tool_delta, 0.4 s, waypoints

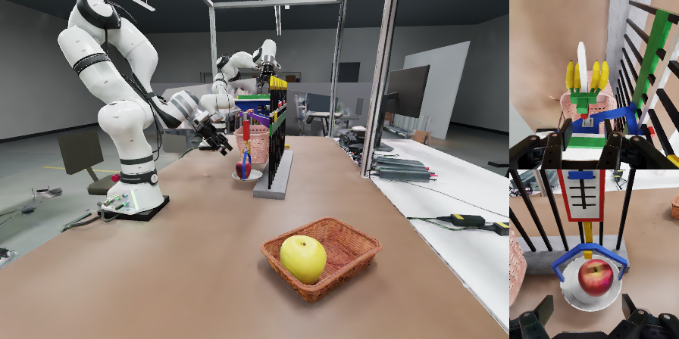R -122 281 1097, 70 70 -14, -19 0 -98, 88. L 68 4 1597, -10 86 -49, 98 1 -18, 46. Camera 454, 0 32 95, 100 0 0

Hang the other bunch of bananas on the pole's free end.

R500500500501499499501 L502490496502500500501
